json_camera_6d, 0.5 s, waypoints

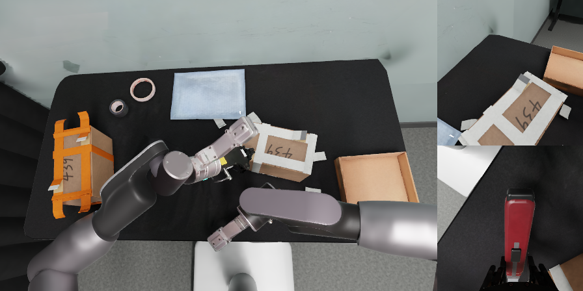R 109 187 768, 8 23 97, -60 -77 23, 28. L 88 18 696, 73 -20 65, 49 82 -29, 0. Camera 863, -8 -28 -96
{"right": {"position": [0.109, 0.187, 0.768], "rotation": [-0.796, 0.601, -0.070, -0.599, -0.767, 0.230], "gripper": 0.028}, "left": {"position": [0.088, 0.018, 0.696], "rotation": [0.477, -0.532, -0.700, 0.488, 0.822, -0.293], "gripper": 0.000}}

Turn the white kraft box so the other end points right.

{"right": {"position": [0.111, 0.199, 0.815], "rotation": [-0.599, 0.795, 0.094, -0.763, -0.603, 0.234], "gripper": 0.000}, "left": {"position": [0.086, 0.017, 0.696], "rotation": [0.484, -0.527, -0.699, 0.488, 0.825, -0.284], "gripper": 0.000}}
